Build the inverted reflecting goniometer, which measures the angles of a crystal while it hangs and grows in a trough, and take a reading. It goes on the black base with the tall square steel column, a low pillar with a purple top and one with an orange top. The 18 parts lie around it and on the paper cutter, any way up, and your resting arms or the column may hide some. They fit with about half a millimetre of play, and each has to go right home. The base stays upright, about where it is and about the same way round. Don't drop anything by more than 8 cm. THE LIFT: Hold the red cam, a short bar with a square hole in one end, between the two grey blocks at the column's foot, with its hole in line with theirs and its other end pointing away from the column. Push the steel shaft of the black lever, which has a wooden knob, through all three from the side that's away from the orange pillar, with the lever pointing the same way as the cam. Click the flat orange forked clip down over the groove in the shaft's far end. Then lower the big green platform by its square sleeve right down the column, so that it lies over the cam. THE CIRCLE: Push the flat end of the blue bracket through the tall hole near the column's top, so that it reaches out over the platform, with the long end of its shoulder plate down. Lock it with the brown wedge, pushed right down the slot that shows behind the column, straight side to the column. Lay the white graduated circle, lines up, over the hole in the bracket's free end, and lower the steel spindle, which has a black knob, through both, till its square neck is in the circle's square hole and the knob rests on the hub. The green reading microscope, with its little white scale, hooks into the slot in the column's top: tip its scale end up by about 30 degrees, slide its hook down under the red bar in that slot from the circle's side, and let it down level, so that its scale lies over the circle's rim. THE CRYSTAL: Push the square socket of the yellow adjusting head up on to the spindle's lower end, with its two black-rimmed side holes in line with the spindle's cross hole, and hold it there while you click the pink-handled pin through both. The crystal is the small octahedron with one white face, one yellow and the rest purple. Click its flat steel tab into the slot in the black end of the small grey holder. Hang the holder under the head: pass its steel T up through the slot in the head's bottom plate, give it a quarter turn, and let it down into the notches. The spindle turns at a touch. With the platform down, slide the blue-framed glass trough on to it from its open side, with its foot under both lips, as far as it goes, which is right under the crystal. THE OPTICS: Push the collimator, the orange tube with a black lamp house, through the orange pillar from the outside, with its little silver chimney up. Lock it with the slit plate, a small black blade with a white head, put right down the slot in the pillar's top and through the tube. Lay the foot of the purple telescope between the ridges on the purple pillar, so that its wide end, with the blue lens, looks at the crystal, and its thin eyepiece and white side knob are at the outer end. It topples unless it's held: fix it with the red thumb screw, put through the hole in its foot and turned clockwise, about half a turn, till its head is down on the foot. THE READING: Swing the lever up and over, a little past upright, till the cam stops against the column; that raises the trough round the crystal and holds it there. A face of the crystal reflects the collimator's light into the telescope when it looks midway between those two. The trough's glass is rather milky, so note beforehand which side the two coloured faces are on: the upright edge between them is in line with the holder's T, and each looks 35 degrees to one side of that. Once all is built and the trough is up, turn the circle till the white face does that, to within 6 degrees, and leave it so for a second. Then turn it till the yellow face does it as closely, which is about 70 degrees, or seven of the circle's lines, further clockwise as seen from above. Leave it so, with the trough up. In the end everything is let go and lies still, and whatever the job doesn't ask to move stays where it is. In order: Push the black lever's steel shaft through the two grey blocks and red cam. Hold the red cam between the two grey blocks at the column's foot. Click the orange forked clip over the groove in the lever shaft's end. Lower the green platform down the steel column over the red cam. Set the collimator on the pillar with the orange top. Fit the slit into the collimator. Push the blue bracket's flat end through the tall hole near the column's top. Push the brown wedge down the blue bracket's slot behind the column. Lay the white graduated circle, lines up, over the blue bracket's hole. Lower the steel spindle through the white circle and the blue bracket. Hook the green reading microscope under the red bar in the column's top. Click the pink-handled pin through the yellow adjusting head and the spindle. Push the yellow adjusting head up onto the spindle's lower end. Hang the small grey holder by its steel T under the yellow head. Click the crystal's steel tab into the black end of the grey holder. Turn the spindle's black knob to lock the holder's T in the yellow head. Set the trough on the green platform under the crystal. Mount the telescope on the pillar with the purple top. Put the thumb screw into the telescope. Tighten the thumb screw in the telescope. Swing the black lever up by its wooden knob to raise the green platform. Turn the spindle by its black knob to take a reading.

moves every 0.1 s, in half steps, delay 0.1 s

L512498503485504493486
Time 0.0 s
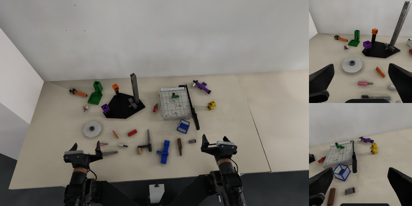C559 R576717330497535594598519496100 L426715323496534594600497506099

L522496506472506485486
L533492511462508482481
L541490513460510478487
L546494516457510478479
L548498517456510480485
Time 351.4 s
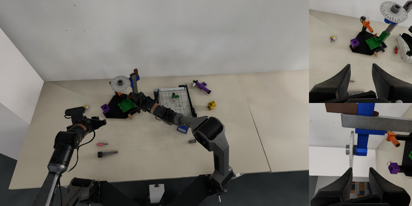C559 R472702380417505555507600502029 L435694342507572569598483507038

R459510456521478480500 L469540444504508521500
R456516457521478480500 L469544444503508523500
R457522460520478479500 L472546446503508523500
R454528453523476477500 L483528466502504515500
R450534448527474474500 L491508488503502507500
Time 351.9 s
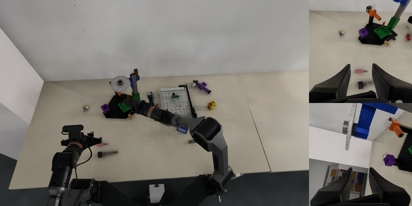C559 R465707372410510543519597516029 L429703329500572570600497502038

R450538444531470472505
R451540442531470472506 L500494504
R454540441533468473500 L502494504
R455540442534468474500 L502494504
R459540445534468474500 L504494505
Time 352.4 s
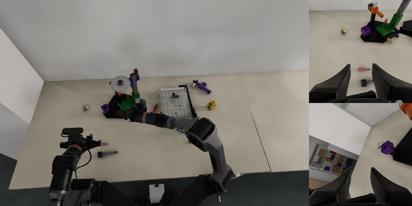C559 R456717360406522526531586541034 L427704328499572570600500502038

R462542444534470474500 L502494504
R466542444535470477500 L502496504
R468542445537468478500 L502494504
R469542446537468478500 L502496504
R473542448536468480500 L502494504
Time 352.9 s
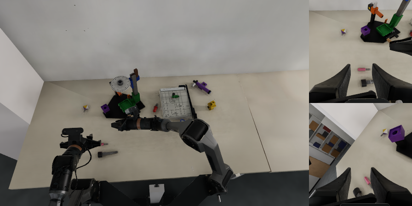C559 R451726350406532513533570563034 L427704328499572570600499502038

R475542449537468481500 L502494504
R476544450537468481500 L502494504
R480542453536468482500 L502496504
R481542454536468482500 L502496504
R482542456538466483500 L502494504
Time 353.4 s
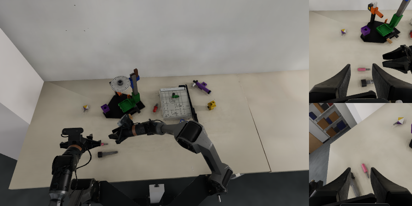C559 R447737339410544499523547585034 L427704328499572570600499502038

R484542457538466483500 L501494505
R485542458539466486500 L501496505
R487540459538468488500 L502494504
R490526475527478491500 L504494505
R492522479524480491500 L502494504
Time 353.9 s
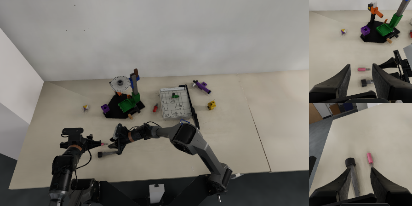C559 R445746331416554491505524597034 L427704328499572570600499502038

R492518483523480493500 L501494505
R492520483525480494500 L501494505
R492514486518486497500 L501494505
R493512489515488498500 L502494504
R494508491514490497500 L502494504
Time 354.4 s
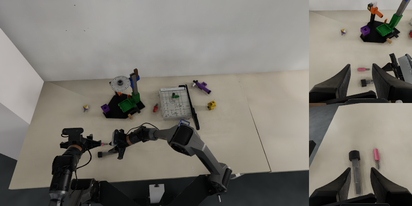C559 R445750327420558488494513599034 L428704328499572570600499502038

R494510491514488497500 L501494505
R494510491516488496500 L501496505
R492510490516488496500 L501494505
R492508493515490498500 L501494505
R493504496510494499500 L501494505
